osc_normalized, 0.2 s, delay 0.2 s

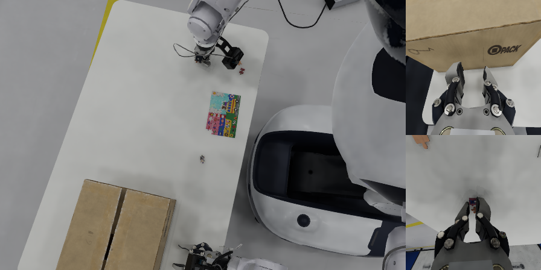R 387 -293 12, 0 -2 -100, 38 92 -2, 12. L 351 340 113, 92 -5 -38, -10 -99 -11, 41. Camera 310 204 968, 4 -23 -97, -99 -16 0

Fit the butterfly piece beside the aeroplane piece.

[0.000, -0.001, 0.028, -0.005, 0.004, 0.008, 0.83, 0.000, 0.000, 0.000, 0.000, 0.000, 0.000, 0.22]
